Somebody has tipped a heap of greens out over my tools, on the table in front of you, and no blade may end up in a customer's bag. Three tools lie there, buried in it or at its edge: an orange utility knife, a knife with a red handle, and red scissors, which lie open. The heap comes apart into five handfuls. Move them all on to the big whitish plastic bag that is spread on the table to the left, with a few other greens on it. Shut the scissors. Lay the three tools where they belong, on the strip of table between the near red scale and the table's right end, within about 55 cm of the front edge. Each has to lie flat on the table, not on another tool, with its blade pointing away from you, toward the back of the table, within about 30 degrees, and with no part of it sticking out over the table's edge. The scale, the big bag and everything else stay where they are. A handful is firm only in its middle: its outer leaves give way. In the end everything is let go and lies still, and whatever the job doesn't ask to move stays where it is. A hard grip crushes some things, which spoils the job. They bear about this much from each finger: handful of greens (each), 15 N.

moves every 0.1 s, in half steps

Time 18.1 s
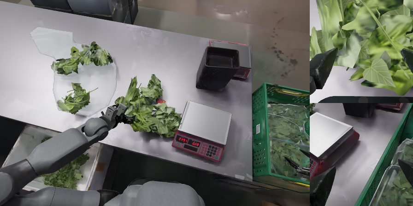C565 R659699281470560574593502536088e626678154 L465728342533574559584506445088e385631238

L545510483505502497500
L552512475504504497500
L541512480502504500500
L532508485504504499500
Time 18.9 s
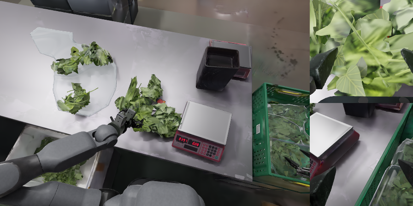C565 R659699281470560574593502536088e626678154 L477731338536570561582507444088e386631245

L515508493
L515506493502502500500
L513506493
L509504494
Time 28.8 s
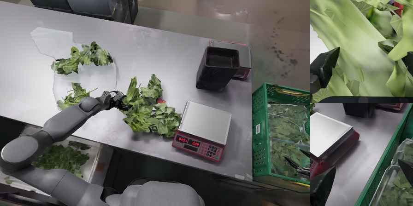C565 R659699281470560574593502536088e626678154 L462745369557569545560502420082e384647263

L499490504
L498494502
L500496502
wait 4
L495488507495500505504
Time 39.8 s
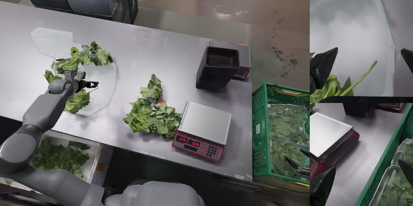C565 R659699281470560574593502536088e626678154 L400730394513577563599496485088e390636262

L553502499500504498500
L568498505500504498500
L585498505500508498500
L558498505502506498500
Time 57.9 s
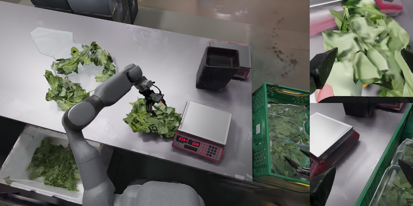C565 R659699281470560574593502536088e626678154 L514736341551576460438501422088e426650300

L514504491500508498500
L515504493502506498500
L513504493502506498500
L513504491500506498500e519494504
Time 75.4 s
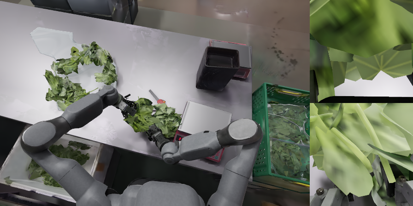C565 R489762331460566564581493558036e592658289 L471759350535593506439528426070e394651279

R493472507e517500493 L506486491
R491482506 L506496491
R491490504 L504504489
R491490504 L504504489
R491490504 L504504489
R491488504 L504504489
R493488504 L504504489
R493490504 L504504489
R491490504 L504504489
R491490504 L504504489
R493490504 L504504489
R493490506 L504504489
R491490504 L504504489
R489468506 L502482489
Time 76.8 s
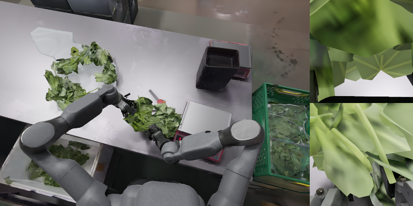C565 R489760332460566564581493558036e594658289 L471757350535593506439528426070e393650278

R487448509 L500462490
R469436520506494507500 L480456500498496500500
R451440530508488509500 L459460508496492501500
R437456541510486510500 L442480518495488503500
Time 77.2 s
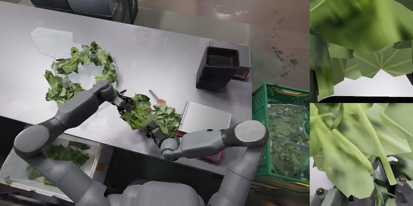C565 R484753334456564563579494561036e594655287 L465748352534594506442527423070e391649275

R431470544510486510500 L435496521495486503500e479520488
R447482531508490509500 L453508510494490501500e482524491
R447484531508490509500e489528515 L455508511496490501500
R438486537508488511500e487536517 L446506515496488501500
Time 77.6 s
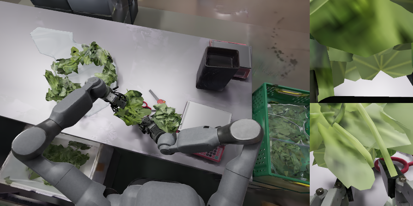C565 R474751341448559562574495567036e592658289 L454748357532594508448525418070e389651273

R447486531506492509500 L455506509496490501500
R445486530506490509500 L455510509494490501500
R433486534506486511500 L443510512492488502500
R446484527506490509500 L455510509494492501500
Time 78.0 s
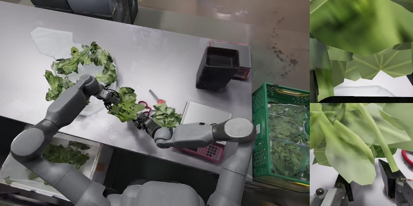C565 R465751346441555560569496572036e588663292 L443748361531595509455523414070e387653272

R444484528506492509500e486536513 L455510509494492501500e494518501
R433484532506488511500e482544514 L444510513492488502500e495520503
R444482528504490511500 L457510509494490501500
R447482531506490509500 L458506513496490501500
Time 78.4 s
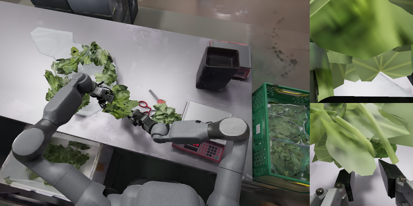C565 R456751351435551557564497576036e585669294 L433748364529595509461520410070e387655273

R436482535506488511500 L448506515494488499500
R446482527504492511500e482538510 L459506510494492499500
R444482528504492511500e484546509 L457508511494490501500
R433484532504488511500 L448510515494488501500
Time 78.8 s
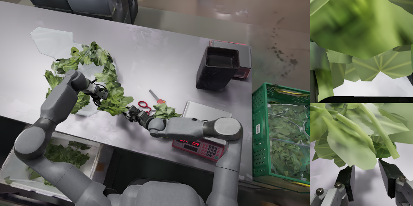C565 R447750357429546553559498581036e582675296 L423748368528596509469518407070e387656274

R444484526504490509500 L459508510494492501500
R442482526504490511500 L457510511494492501500
R433482532505488513500e465544507 L446508517494488501500
R444482524504492511500e473542506 L457510509494490501500
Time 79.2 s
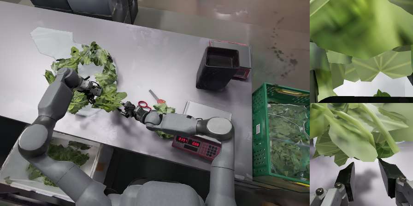C565 R437750363423541549553498585036e576681297 L413748373527596510476516404070e389658276

R444486524502492512500 L459514510494492501500
R434492528502488512500 L450516514492490502500
R438498527502490510500 L454524513494490501500
R451502518502496508500 L467528509496494501500
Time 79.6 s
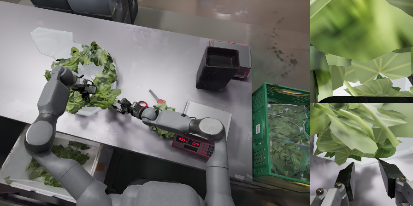C565 R428752369419537545548500588036e569688298 L403751376526596509483514402070e391660280

R463510510501498506500 L482534504
R469516506e482562493 L490536502
R474520503 L496538501e517510521
R476520501497502507500 L500538500e517510521
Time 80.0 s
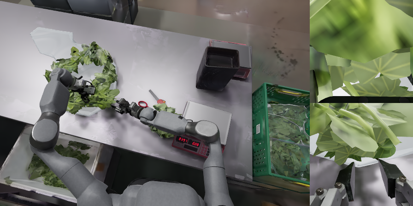C565 R425757371419537545548498588036e567698297 L400757378526596510484514402071e393663283

R490506492497500507500 L489528498
R507492484497500507500 L481516498
R517480484 L472506502
R525484483e526462505 L465500509
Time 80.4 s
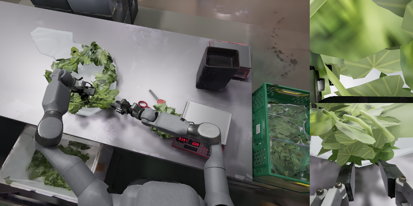C565 R427755370418534546549501587036e570702296 L398760378527596507482512402070e395665286

R523468483e526444509 L464492511
R521452483 L465486509
R523426483 L475456507
R525412483 L483432506
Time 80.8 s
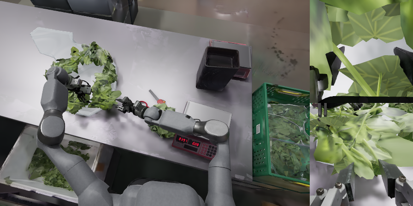C565 R432743369418534545548500588036e576692297 L394755378527596506482511402070e396665287

R523404485e538428498 L491402508
R521408483e534432495 L493388506
R518440486 L509408502
R510468488 L520438498
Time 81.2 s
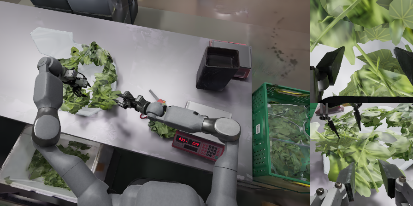C565 R436726368417533546548500588036e582681296 L397737379527596508482513402070e396658285

R506488489 L524464489
R504492489 L514474489
R502496491 L505482493
R500506490 L503492493e507478496
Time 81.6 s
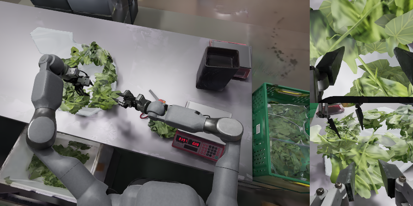C565 R437723367417533545548500588036e584679296 L402732377528596508482513402070e395654282

R500510490 L503498493e507476496
R500512492 L500500492
R500512492e504512499 L501500494
R500512492e504514499 L499500494
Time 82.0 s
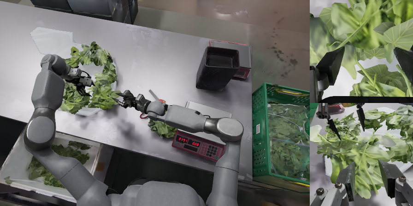C565 R437723367417533545548500588036e584680296 L405731376527596508482513403070e396651281

R500512492 L497500495
R501510494 L497500495e508484498
R501508496 L495502497e510482500
R500506498 L489502496
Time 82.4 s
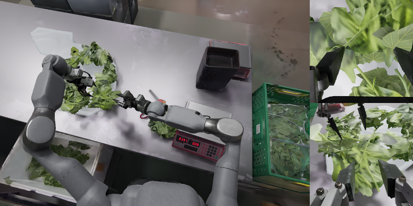C565 R437724366417534545548500588036e584681295 L407731376527596508482513402070e397648280

L487502498
L488500500
L488502500
L488502500
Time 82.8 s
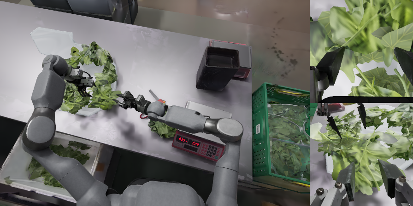C565 R437725366417534545548500588036e584681295 L406731375527596507482512402070e397648280

L490500500
L494498501
L496498501
hold
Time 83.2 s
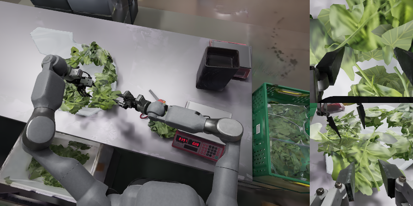C565 R437724366417534545548500588036e584681295 L406731376526596508483512402070e397647280

hold
hold
R521506494 L514506489502508510510
R543512489 L528512478506516519510
R565516487 L545512470504522522508
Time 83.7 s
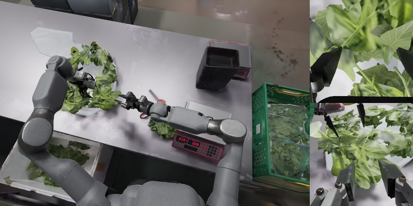C565 R442725365417534545548500588036e589681294 L408732374517598510476514404078e396644277

R572520481 L544514467504520520500
R566518483 L537512472504516518500
R562516483498500498540 L543514469504520520500e514460481
R562512481497502496540 L546516466505524525500e521456482
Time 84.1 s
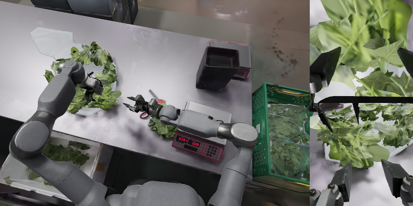C565 R454729362418535545548501588054e600681289 L414734370503599513462513408080e398637273

R564508483495504495540 L551518461506526527500
R562504483495506495525 L553520459506524527500
R560500486495508495513e542470473 L547524462506524527500
R558502484494508493505e540468474 L544528465506526527500
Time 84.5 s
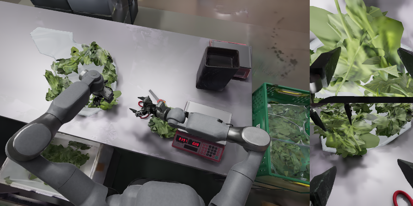C565 R466730359421540547552502585087e608678284 L422737364485597520446509417080e402629271

R558500486496506491500 L533536471508524527500
R560498486494506493500 L527542474509524527500
R561498488495508495500 L520550478513524524500e508500509
R560500486494508493500 L514554481515524522500e504506511
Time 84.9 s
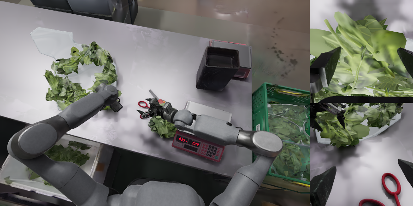C565 R478730356426546549556503583088e616674278 L425744362471590533432505427080e407627272

R560500484494508493500 L515562483512524520500
R560496486495508495500 L509564486513524524500
R560498486494508493500 L505566487513524522500
R560500486494506493500 L503570483512522520500e520524541
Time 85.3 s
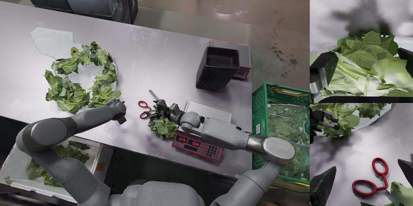C565 R490731353431551551561503580088e623671271 L426755363465579550420502440080e410629278

R558498486495506495500 L501572485504512511500
R558500486495508495500 L503578483
R558498484494508493500e527478462 L491550508
R558498484494508493500e527474460 L482528522
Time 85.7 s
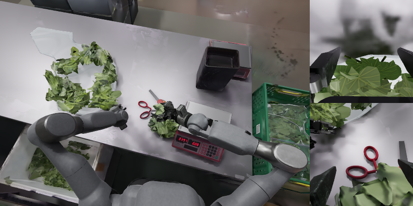C565 R501731350435556552564504576088e629668264 L426766362464578551418500443080e412635284

R561496488496508493500 L478510533
R560500486494508493500 L476506531
R560498486495508495500 L476492531
R558498486495508495500 L477482529
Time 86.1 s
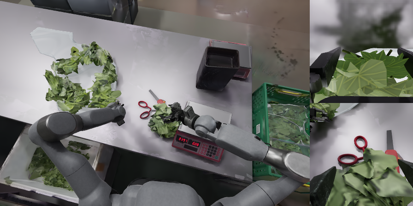C565 R513731348441561553569503573088e633666256 L422766368464578551418499443080e412636285

R560498486494508493500e520474457 L477472529e483498487
R558498486494506493500e516470458 L476468531e483498487
R537498490 L488478521
R533498493498504498500 L502502512
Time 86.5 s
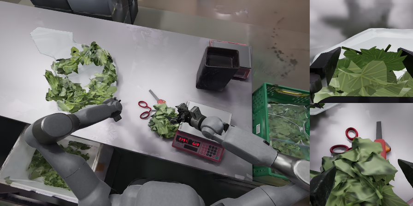C565 R522731346445565553571503570088e636662249 L417762372463578551418499443080e410636283

R534500489495504497500 L506524501
R537500490495506497500e507478472 L506528501
R519498494e501472484 L506516501
R517498494 L504500507
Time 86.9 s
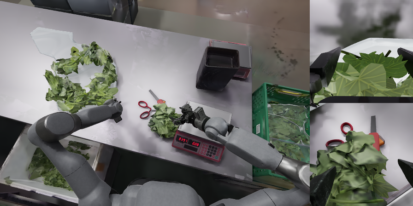C565 R528732344448567553573503568088e638660245 L417766372463578550418499442080e410638285

R517498494500502498500 L502492512
R519500494 L501490514
R515500495498502498500e498476488 L500488512
R513500495e494470491 L498490513
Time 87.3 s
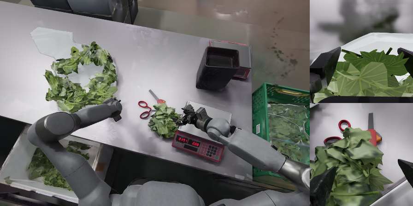C565 R531732343449568553574503567088e638658243 L417765374464578551418499443080e410638285

R512498498500502498500 L498492511
R512498498 L498492511
R511500496500502498500 L498490511
R509500496e497484495 L500492508
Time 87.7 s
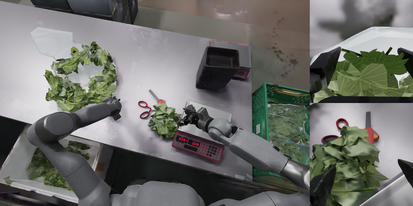C565 R533732343451569553575502566088e638656241 L416764375464578551418499443080e410637285

Re495484497 L501496504
hold
hold
L502498502
L502498502
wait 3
R522500496498502498500 L494488511
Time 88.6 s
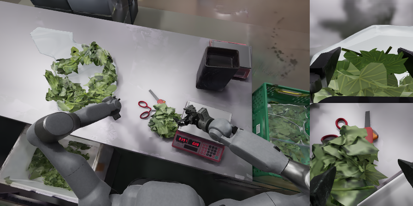C565 R534732342451569553575502566088e638654240 L416764376464578551418499443080e410637285

R545500489495506495500 L484478524
R561500490494508493500 L493494518502490500500
R561498488494508493500e508484458 L507518503502482502500
R561498488495508495500e503476456 L516530497498476500500
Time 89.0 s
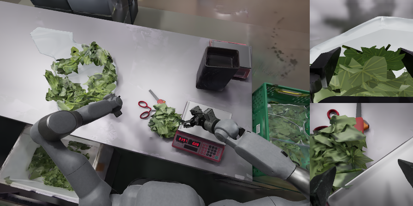C565 R544732340456574552578502563088e640654234 L415764378460578548423500436080e412639287

R563498487494508493500 L513524503498472500500
R563498489494508493500 L497512523500474500500
R561496490497508495500 L484508532500480500500
R557498490497508495500e501482463 L459502541500488502500
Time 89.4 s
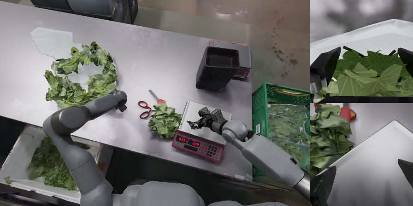C565 R556732337462577551581501559088e641653226 L413766382453578540435500424080e417644293

R551498490495508495500e494470469 L450502545
R534498495497506495500 L440500549e482528504
R515498501 L434502546e478530504
R504500501e485466499 L437502543
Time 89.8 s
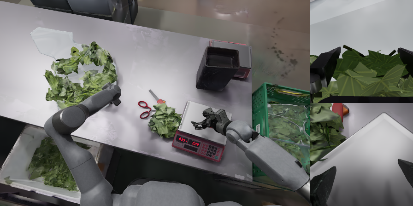C565 R561732336465579551582500557088e641649223 L403766392452578540435499424080e415649295

Re482454500 L442500546
R506500501 L440498547
L438500547
Re478456500 L438500545
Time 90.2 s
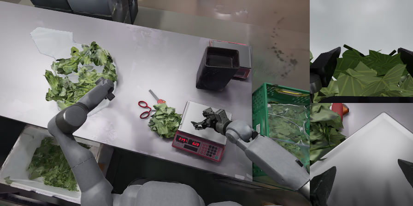C565 R561732336465579550582500557088e638645223 L392766401452578540435499424080e414654297

Re469442500 L438500547
R508500498 L440498547
R504500499 L440498549e501546514
Re470450502 L481490516e492516500
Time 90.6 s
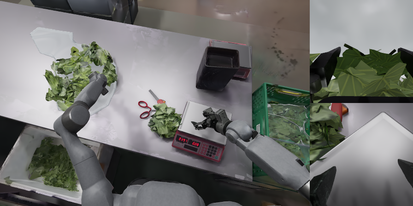C565 R561732336465579550582500557088e636639223 L382765409452578540435499424080e415660299

Re462440504 L519486482
R506500501 L541474469500500498508
L541464469498502498508
Re472462504 L523444481500502498506
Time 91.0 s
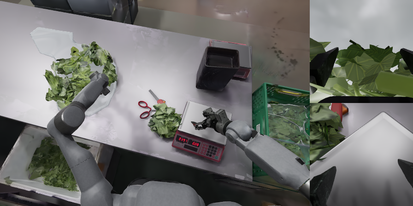C565 R561732336465579550582500557088e632633224 L387758405452578540436500424087e412654295

Re468456504 L511436492
R506500501 L499434496
L499438496
L501446494
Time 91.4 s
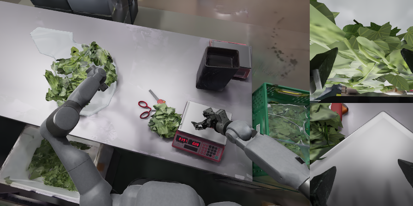C565 R562732336466579550583500556088e629629224 L388744405452578541435500424087e411647292

Re476470503 L499456494e489488488
Re474468503 L499468494e490496490
L504478497
L506480499
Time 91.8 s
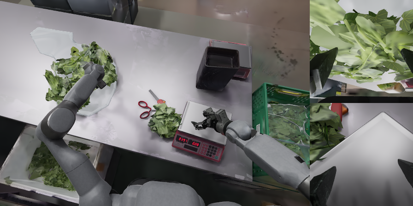C565 R562732336466579550583500556088e626626225 L387737404452578541435500424087e409645289

L504484497
L504486497
Re484482503 L504490497
Re484482503 L504490497
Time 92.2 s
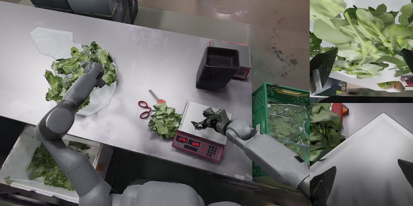C565 R562732336466579550583500556088e625625225 L387734404452578541435500424087e409644289

L504492497
L502490500
L502494500
L502496500
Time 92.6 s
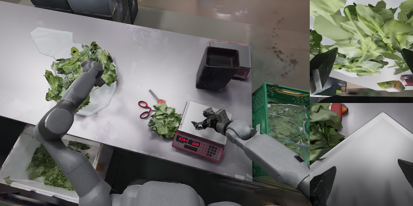C565 R562732336466579550583500556088e625624225 L387732404452578541435500424087e409643288

L504502499
L504502499
L504502497
L504504497
L504504499
L504504499
hold
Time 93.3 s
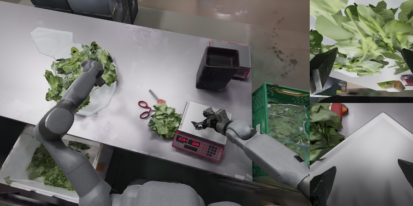C565 R562732336466579550583500556088e624624225 L388732404452578541435500424087e410643288

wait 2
L520502490497494496500
L541500481496488493500
L563496481496484489500
L569498478495482485500
